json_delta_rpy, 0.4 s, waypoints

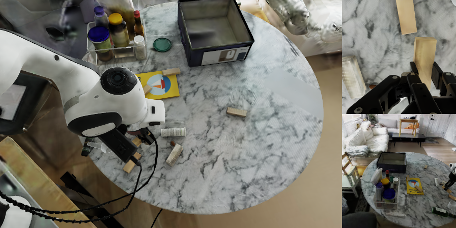R 445 -141 73, 2 1 -100, 3 100 1, 25. Camera 300 -388 774, 35 29 -89, 64 -77 1

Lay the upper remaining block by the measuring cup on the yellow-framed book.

{"arm": {"position": {"x": 177.7, "y": 57.5, "z": 4.7}, "rotation": {"roll": -0.6, "pitch": 1.3, "yaw": -27.5}, "grip": 0.00}}
